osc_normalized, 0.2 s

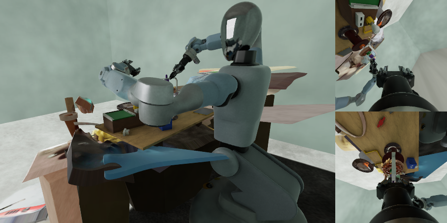R 505 -78 898, 28 64 -71, -92 40 -1, 18. L 509 215 998, 51 -85 11, 62 46 64, 51. Camera -327 901 1052, 63 -72 -29, -75 -66 -1

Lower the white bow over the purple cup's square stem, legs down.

[0.003, -0.001, 0.000, -0.005, 0.006, -0.011, 0.16, 0.000, 0.000, 0.000, 0.000, 0.000, 0.000, 0.02]
